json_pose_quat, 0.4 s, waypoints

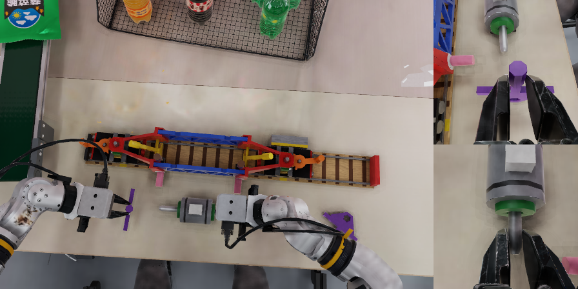R 211 -45 33, 3 61 -80, 100 -4 1, 12. L 208 154 90, -4 -73 -68, -99 11 -5, 13. Camera 139 -29 850, 26 1 -97, 3 -100 0
{"right": {"position": [0.211, -0.045, 0.033], "rotation": [0.220, -0.683, -0.657, -0.232], "gripper": 0.012}, "left": {"position": [0.208, 0.154, 0.090], "rotation": [0.280, 0.606, -0.688, 0.283], "gripper": 0.013}}

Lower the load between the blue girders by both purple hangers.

{"right": {"gripper": 0.000}, "left": {"position": [0.217, 0.114, 0.092], "rotation": [0.357, 0.594, -0.627, 0.356], "gripper": 0.000}}
